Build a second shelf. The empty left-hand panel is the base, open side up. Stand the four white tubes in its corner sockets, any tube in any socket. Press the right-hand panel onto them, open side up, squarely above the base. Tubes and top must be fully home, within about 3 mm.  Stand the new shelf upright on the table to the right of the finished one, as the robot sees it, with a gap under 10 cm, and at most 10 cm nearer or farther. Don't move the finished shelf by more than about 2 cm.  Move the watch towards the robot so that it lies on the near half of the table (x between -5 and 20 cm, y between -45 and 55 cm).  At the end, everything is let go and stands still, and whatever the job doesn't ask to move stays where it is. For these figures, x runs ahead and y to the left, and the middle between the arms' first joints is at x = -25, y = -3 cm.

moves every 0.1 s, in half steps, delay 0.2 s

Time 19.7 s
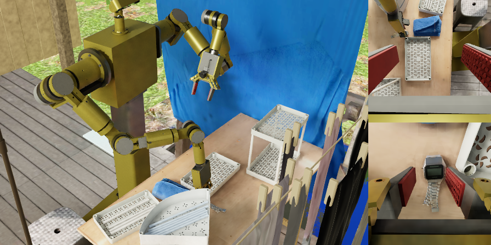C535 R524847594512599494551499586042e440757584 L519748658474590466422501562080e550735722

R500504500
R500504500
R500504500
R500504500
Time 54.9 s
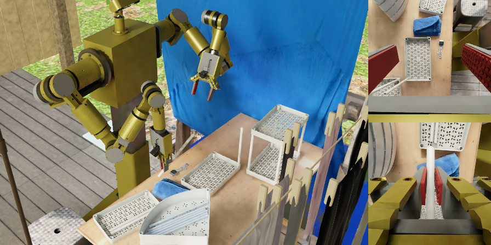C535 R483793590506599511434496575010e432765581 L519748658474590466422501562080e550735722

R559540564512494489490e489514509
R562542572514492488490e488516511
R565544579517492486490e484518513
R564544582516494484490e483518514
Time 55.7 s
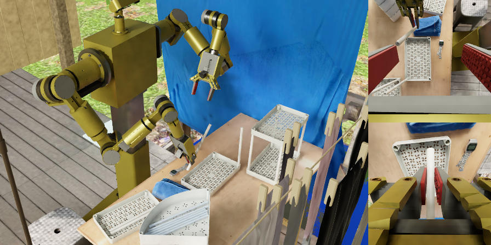C535 R514812626528589537426495567010e425772587 L519748658474590466422501562080e550735722

R552540593518498483490e481518518
R547538592518498483490e483516518
R542534588518500483490e481516518
R534532580516500484490e482516517
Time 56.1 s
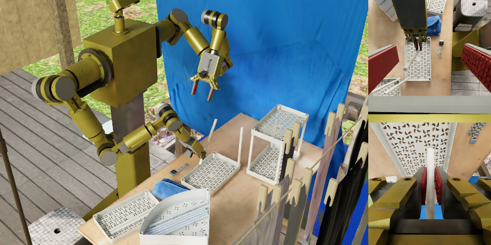C535 R525818644538579548424496565010e422775590 L519748658474590466422501562080e550735722

R532526577516500484490e482514517
R529524572516502484490e482514517
R523522567514504486490e481514515
R517518558513504487490e483512514
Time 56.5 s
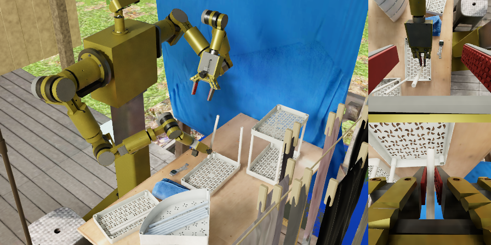C535 R533824661548567557425498566010e418779593 L519748658474590466422501562080e550735722

R514516550513502487490e484510513
R510514544509502489490e487508513
R508512538509504492490e489508512
R506510530507502493490e489506509
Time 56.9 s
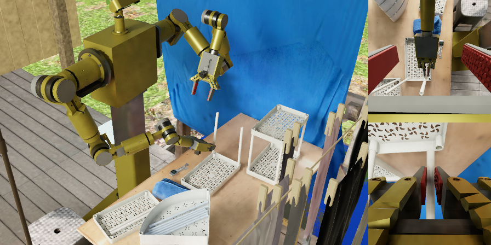C535 R537826673556556561426500567010e414781596 L519748658474590466422501562080e550735722

R503506522506502494490e492504506
R501504516504502495490e493504504
R499504510e495502503
R501502504e498500501
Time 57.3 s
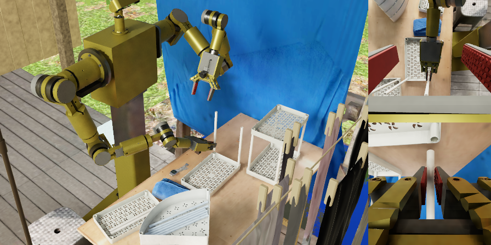C535 R538828678560550563427500569010e413782598 L519748658474590466422501562080e550735722

hold
hold
hold
hold
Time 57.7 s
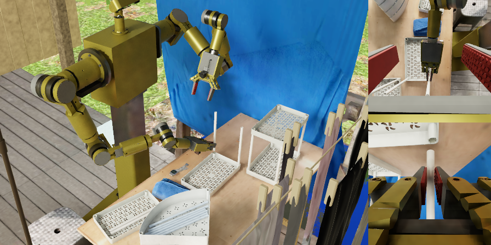C535 R538828678560550563427500569010e412782598 L519748658474590466422501562080e550735722

R499506503
R501512504
R501512504
R501512504
R501512504502500499490
R499512503
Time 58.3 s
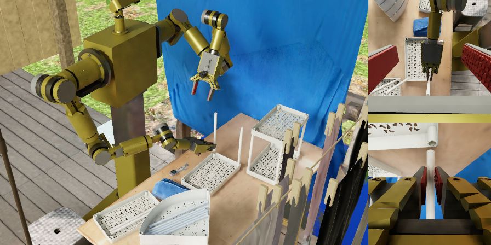C535 R538831679560550563428500569010e413782599 L519748658474590466422501562080e550735722

R498510501
R499508503
R501508502
R500508500
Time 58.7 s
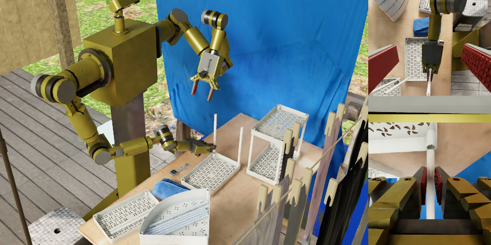C535 R538833679560549563428500569010e413782599 L519748658474590466422501562080e550735722

R500506500
R500506500
R500506500
R500504500e497502509
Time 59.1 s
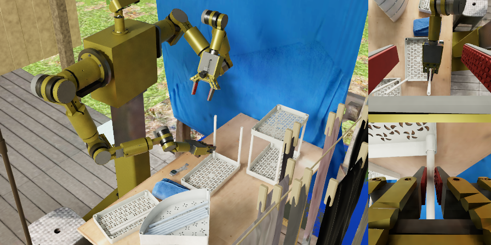C535 R538834680560549563428500569010e413782599 L519748658474590466422501562080e550735722

R499504498e497502509
R499504498
R500504500
R500506500
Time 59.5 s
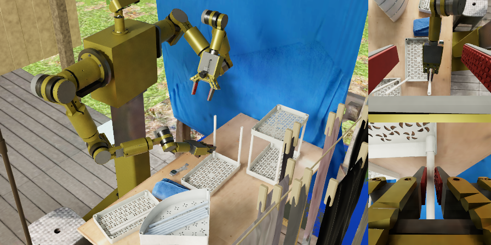C535 R538835680560549563427500569010e413782600 L519748658474590466422501562080e550735722

R499506498
R499504498
R499506498
R499504498
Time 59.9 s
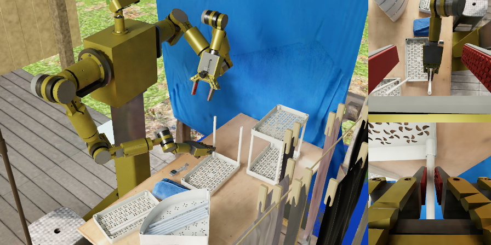C535 R538836680560549563427500569010e413782600 L519748658474590466422501562080e550735722

R499504498
hold
hold
hold
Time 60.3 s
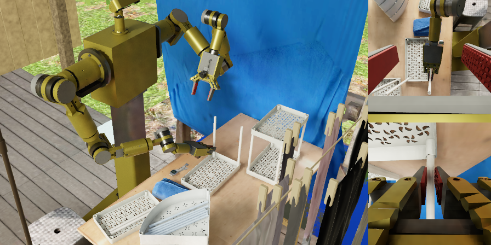C535 R538836680560548564427500569010e413782600 L519748658474590466422501562080e550735722

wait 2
R501498502500500500514
R501496502500500500512
R476470475498502504520
R452446446494502506513
R445440436486502514500
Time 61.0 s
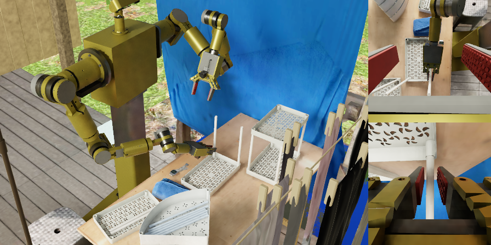C535 R536833678559550563428499569023e411783599 L519748658474590466422501562080e550735722

R445446436478502524500
R450438435478502524494
R450436435478502524494
R452438436477502523491
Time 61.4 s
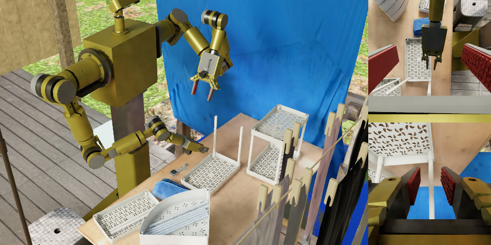C535 R523822663550568554429497571029e409783594 L519748658474590466422501562080e550735722

R451436434477504523500
R453436437478504522494
R452438438477502523500
R450436435478502524493
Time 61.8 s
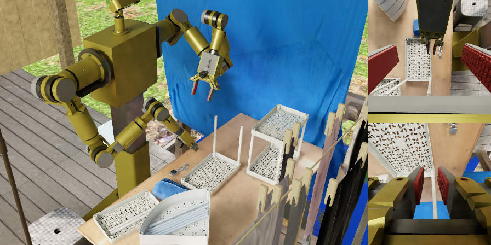C535 R510811648536585538432496573019e420776590 L519748658474590466422501562080e550735722

R451436437478502524500
R451440437478502524495
R452436438478502524500e562432481
R474464464486502512500e536456478
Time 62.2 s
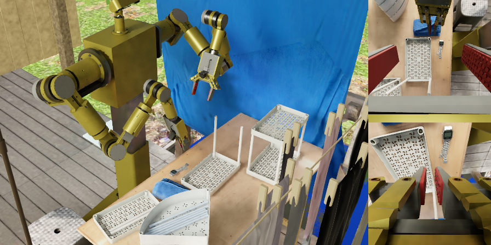C535 R496797632515597520434495575010e434765588 L519748658474590466422501562080e550735722

R501488490
hold
hold
hold
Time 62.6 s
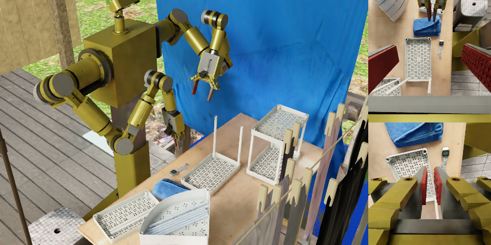C535 R494793630513598516434496575009e438760585 L519748658474590466422501562080e550735722

R488530467494502506500e486512490
R447606381480508521500e445544464
R379678290463512539500e394576438
R409616359474508527500e426548461
R364614343470508534500e407546458
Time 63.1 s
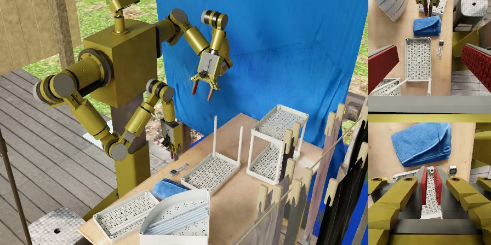C535 R482814605499600500438499578009e428767580 L519748658474590466422501562080e550735722

R278640271456504553500e362556441
R346582360474502537500e410532462
R368544396479500530500e426516472
R371534396479498530500e429514473
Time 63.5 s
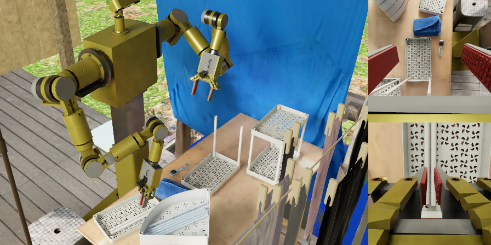C535 R450836571471593479441500581009e407777570 L519748658474590466422501562080e550735722

R435516452491500516500e465506487
R487504492
hold
hold
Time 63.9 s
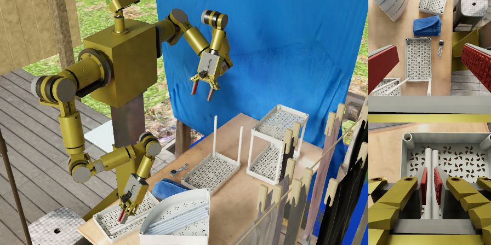C535 R434840558460587471440499580009e398779567 L519748658474590466422501562080e550735722

hold
R501500502
R501502502
R499504503
R499504503
R499506503
R499506503499502498500e496508515
Re497508517
R498502504500500500491
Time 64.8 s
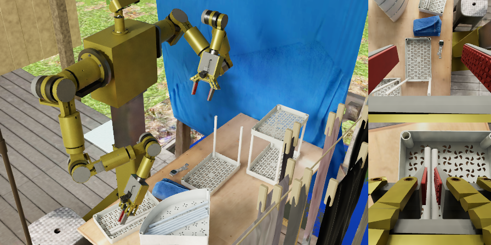C535 R434842558461587470440500580009e398779567 L519748658474590466422501562080e550735722

R499504503500500500491
R499504503
R499504503
R501504502
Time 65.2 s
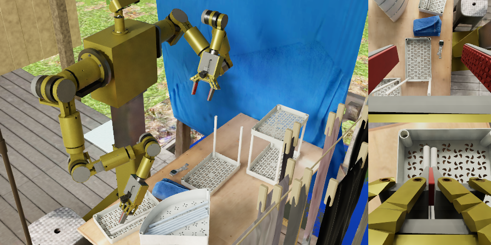C535 R434842559460587470440500580000e397780569 L519748658474590466422501562080e550735722

R499504503
R499504503e500506514
R501504502e501506516
R501504502
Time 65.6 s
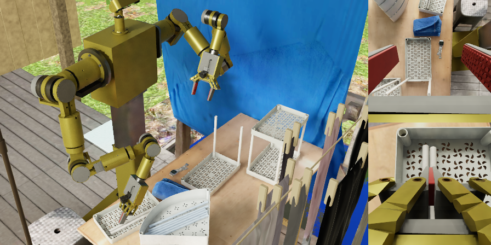C535 R434843559461587470440500580000e397781570 L519748658474590466422501562080e550735722

R500504500
R500506500
R500506500
R500504500
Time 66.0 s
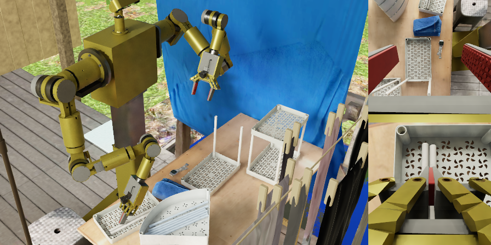C535 R434844559461587470440500580000e397781571 L519748658474590466422501562080e550735722

hold
R499504503
R501506502
R500504500
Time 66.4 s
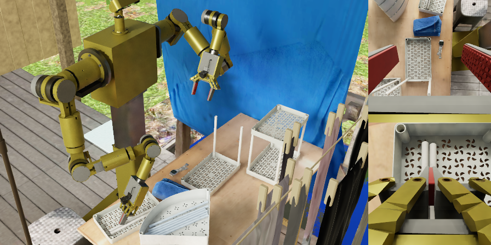C535 R434845559461587471440500580000e397781572 L519748658474590466422501562080e550735722

R500504500e501504512
R500506500e500506514
R500500500
R500500500
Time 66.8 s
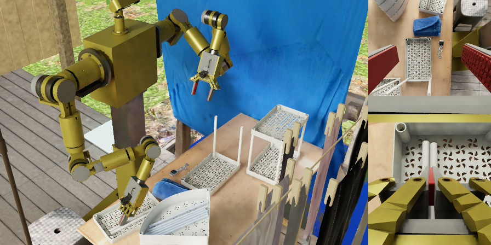C535 R434845559461587470440501580000e396782572 L519748658474590466422501562080e550735722

hold
R501498502
hold
hold
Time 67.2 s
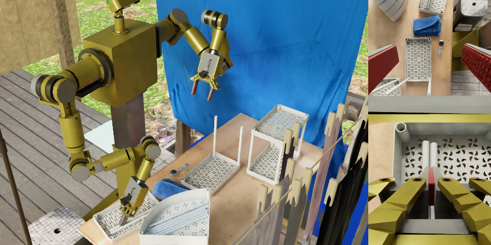C535 R434845559461587470440501580000e396782573 L519748658474590466422501562080e550735722

R498500504
R494500509
R492500510
R494500509
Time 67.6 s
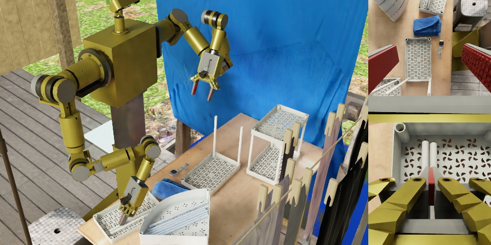C535 R433845560460587471441500580000e396782573 L519748658474590466422501562080e550735722

R495500511
R493500512
R492500510
R494500509
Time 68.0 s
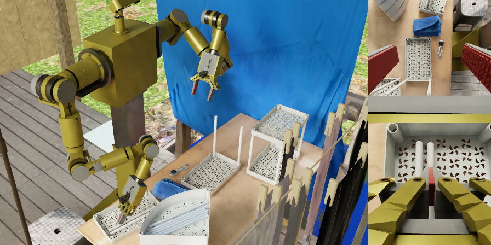C535 R432845561460587470441500581000e395783574 L519748658474590466422501562080e550735722

R494500509
R492500510
R514478474501500502520
R536454438501500502520e537478473
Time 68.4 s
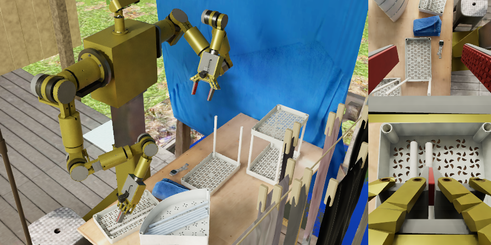C535 R430845563460587470441500580000e395783574 L519748658474590466422501562080e550735722

R526468459499500498519e523486484
R507492493499500498505
hold
hold
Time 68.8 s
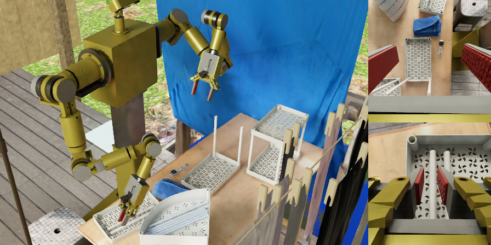C535 R435840556460587471440500580019e398781572 L519748658474590466422501562080e550735722

hold
R496508498
R491516497
R488518496
R488518496
R493512497
